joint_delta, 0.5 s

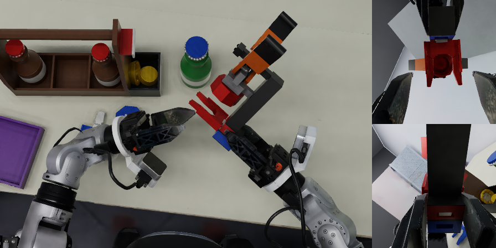R joints -9 -46 18 -21 95 11 24, 278 -49 188, 56 79 23, 61 -21 -77, 30. L joints -29 29 -11 13 102 -41 59, 288 29 177, 23 -88 42, 62 -20 -76, 61. Camera 80 3 967, 25 3 -97, 11 -99 0

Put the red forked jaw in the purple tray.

R500500500500500500500470 L465465452482435538396501
